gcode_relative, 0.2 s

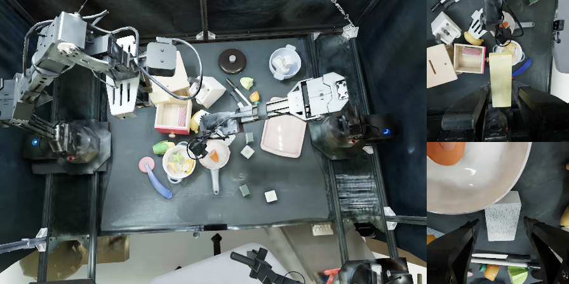R 40 -38 25, 19 -17 -97, 69 72 1, 51. L -2 125 444, -4 -29 -96, -100 -1 5, 25. Camera -235 -3 981, 23 -1 -97, -6 -100 -1

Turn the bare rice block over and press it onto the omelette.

T1 G91 G1 X0.0 Y-0.4 Z-0.4 A0.0 B0.0 C0.0 S52.7
T2 G91 G1 X0.0 Y0.0 Z0.0 A0.0 B0.0 C0.0 S0.0
